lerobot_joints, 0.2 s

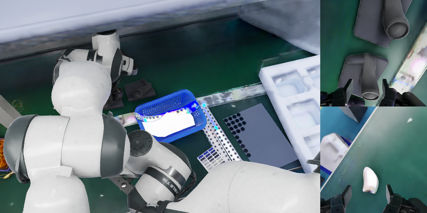R joints -73 -30 136 -125 33 142 -85, 265 127 87, 0 0 -100, 84 55 0, 64. L joints -27 41 10 -94 -1 130 49, 638 169 67, -5 11 -99, -92 -38 0, 56. Camera 37 141 1045, 44 -13 -89, -29 -96 0
{"right_j1.pos": -73.3, "right_j2.pos": -29.6, "right_j3.pos": 135.5, "right_j4.pos": -124.6, "right_j5.pos": 33.4, "right_j6.pos": 141.7, "right_j7.pos": -85.0, "right_grip.pos": 72, "left_j1.pos": -27.0, "left_j2.pos": 41.4, "left_j3.pos": 10.0, "left_j4.pos": -93.9, "left_j5.pos": -1.4, "left_j6.pos": 130.0, "left_j7.pos": 48.9, "left_grip.pos": 63}

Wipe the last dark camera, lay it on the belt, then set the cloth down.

{"done": true}
